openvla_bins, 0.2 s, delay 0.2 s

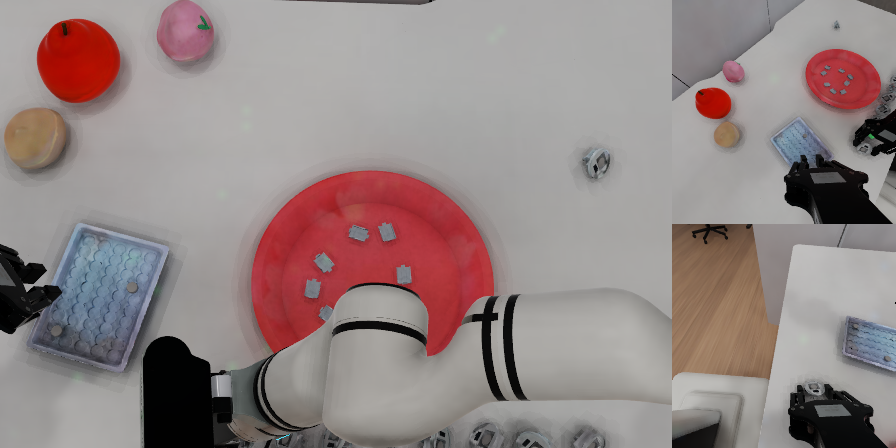R -131 191 740, -47 35 81, -12 -93 34, 40. L -256 52 688, 29 12 95, 62 73 -29, 19. Camera 780, 0 -36 -93

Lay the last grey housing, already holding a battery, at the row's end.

131 125 120 128 128 128 165 128 128 128 128 128 128 81
